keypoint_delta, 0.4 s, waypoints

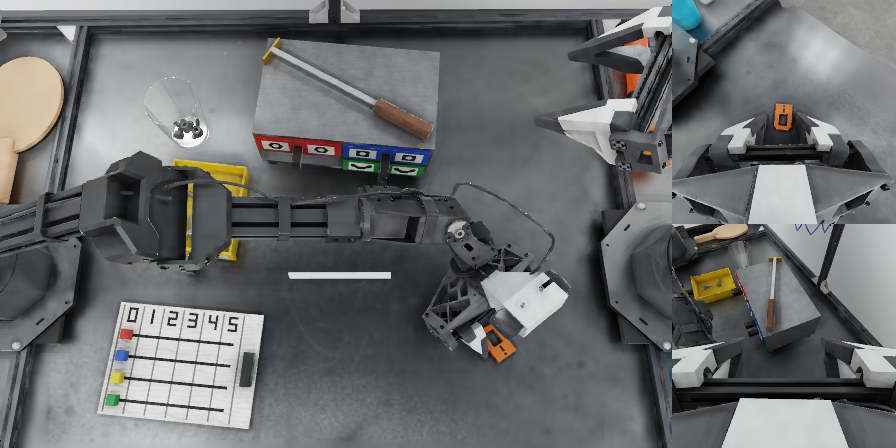R 220 423 267, -68 62 40, 50 -1 87, 76. L 212 673 43, 42 73 -54, -78 -1 -62, 50. Camera 688, -1 96 29, 100 1 0

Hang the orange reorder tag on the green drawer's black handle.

R500500500502501505499501496 L501502500537501531459499469
